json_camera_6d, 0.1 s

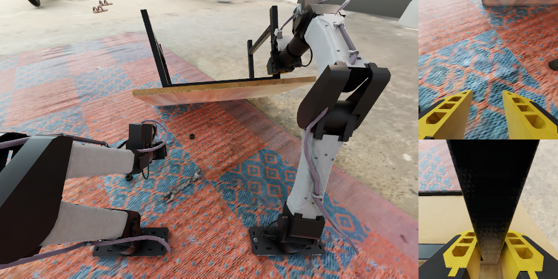R 256 -268 629, -9 10 99, 99 -11 10, 21. L -220 35 648, -10 -9 99, 99 -11 9, 47. Camera 546, 0 -66 -75
{"right": {"position": [0.256, -0.268, 0.629], "rotation": [-0.115, -0.990, 0.087, 0.989, -0.106, 0.099], "gripper": 0.021}, "left": {"position": [-0.220, 0.035, 0.648], "rotation": [-0.100, -0.990, -0.103, 0.990, -0.109, 0.088], "gripper": 0.047}}

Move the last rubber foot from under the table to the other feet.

{"right": {"position": [0.256, -0.268, 0.629], "rotation": [-0.116, -0.990, 0.085, 0.989, -0.108, 0.099], "gripper": 0.000}, "left": {"position": [-0.180, 0.017, 0.657], "rotation": [0.004, -0.992, -0.123, 1.000, 0.005, -0.015], "gripper": 0.047}}
